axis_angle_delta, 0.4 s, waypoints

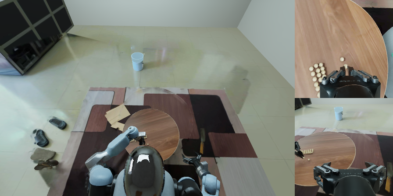R 291 -331 248, 77 22 -60, 26 -97 -3, 104. L 407 31 42, 1 -35 -94, -100 -4 1, 10. Camera -43 -9 1356, 62 3 -78, 6 -100 1

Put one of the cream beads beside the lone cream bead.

left position: -0.4 -4.8 -0.2; rotation: 0.09 0.01 -1.00 1.7; gripper: 0.0
